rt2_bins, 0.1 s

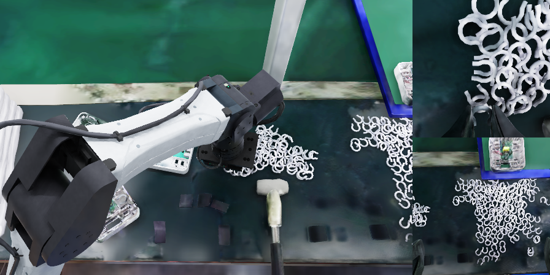R 275 -356 308, 47 -1 -88, -1 -100 1, 98. L 292 -15 30, 5 -6 -100, -20 -98 5, 17. Camera 21 13 712, 43 2 -90, 1 -100 -2

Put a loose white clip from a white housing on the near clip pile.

0 128 128 128 128 128 128 0 128 128 128 128 128 128 245
